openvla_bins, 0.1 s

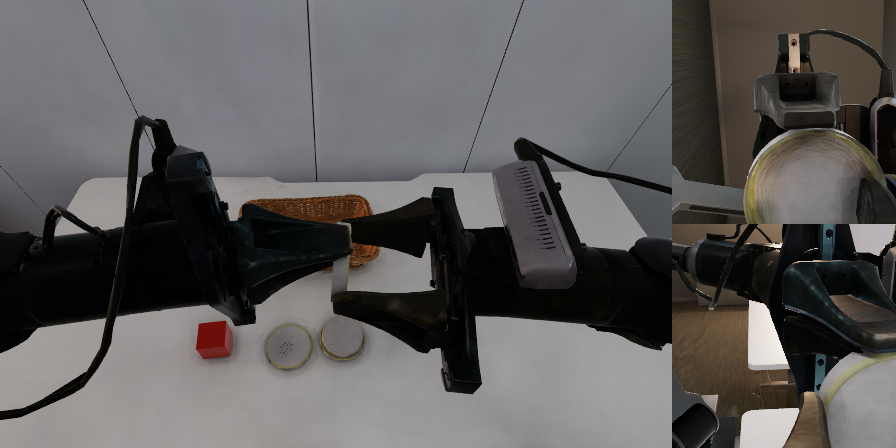R 14 30 282, -100 -8 5, 9 -76 64, 59. L -6 13 258, 99 -12 9, -1 -64 -77, 2. Camera 688, 0 -64 -77

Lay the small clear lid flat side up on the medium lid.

128 128 128 128 128 128 127 128 128 128 128 128 128 40
